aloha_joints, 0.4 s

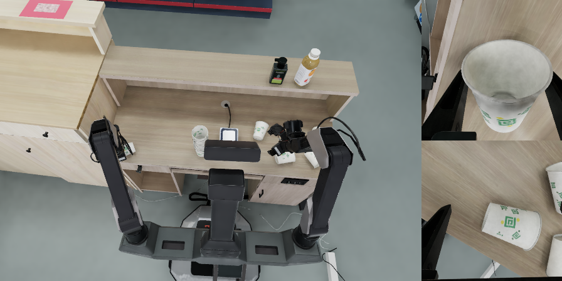R joints 10 105 -44 -13 1 -33, 373 -272 128, 44 13 -89, 58 -79 17, 106. L joints 25 125 -51 -23 -2 -92, 364 500 33, 34 19 -92, 85 36 38, 66. Camera -142 45 1158, 46 0 -89, 2 -100 1
[0.428, 2.177, -0.882, -0.395, -0.042, -1.600, 0.62, 0.178, 1.838, -0.772, -0.222, 0.018, -0.568, 1.00]

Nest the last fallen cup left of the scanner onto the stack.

[0.428, 2.177, -0.882, -0.394, -0.042, -1.600, 0.54, 0.178, 1.838, -0.772, -0.222, 0.018, -0.568, 1.00]
